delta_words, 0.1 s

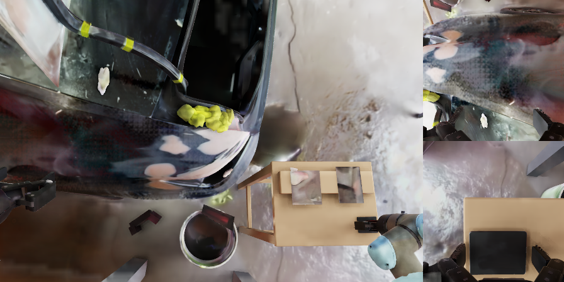R 628 1115 -36, 0 100 0, -100 0 -1, 84. L -313 623 75, 7 87 50, -99 1 12, 87. Camera 2003, 6 97 23, 100 -6 0

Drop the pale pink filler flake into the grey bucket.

R up 24 tipaway 0 close 1
